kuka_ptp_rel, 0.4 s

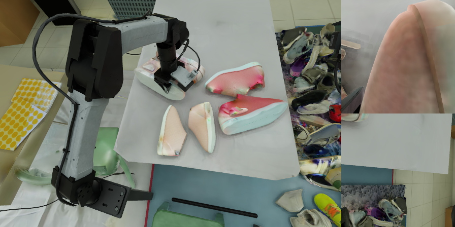R joints -8 131 102 -23 -38 -108, 571 -284 194, 56 55 -62, 65 16 74, 95. L joints -15 144 114 -68 1 97, 428 192 66, -13 1 -99, -92 37 13, 59. Camera 63 8 630, 39 25 -89, 26 -95 -15

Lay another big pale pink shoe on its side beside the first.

R: GRIP(96.1)
L: PTP_REL {A1 -0.19, A2 2.71, A3 0.09, A4 0.87, A5 0.04, A6 -1.16}
L: GRIP(18.5)
